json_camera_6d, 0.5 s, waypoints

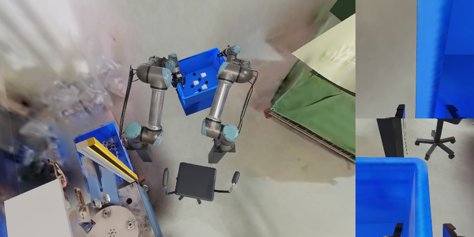R 21 -269 1919, 21 84 50, -94 32 -14, 50. L 425 -627 2063, -22 -14 96, -93 34 -16, 50. Camera 2193, 0 -41 -91
{"right": {"position": [0.021, -0.269, 1.919], "rotation": [0.278, 0.437, -0.855, -0.937, 0.319, -0.141], "gripper": 0.050}, "left": {"position": [0.425, -0.627, 2.063], "rotation": [0.310, 0.928, 0.209, -0.925, 0.345, -0.159], "gripper": 0.050}}

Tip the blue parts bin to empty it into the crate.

{"right": {"position": [0.025, -0.259, 1.924], "rotation": [0.281, 0.436, -0.855, -0.935, 0.323, -0.143], "gripper": 0.000}, "left": {"position": [0.422, -0.629, 2.076], "rotation": [0.311, 0.928, 0.207, -0.925, 0.345, -0.156], "gripper": 0.000}}
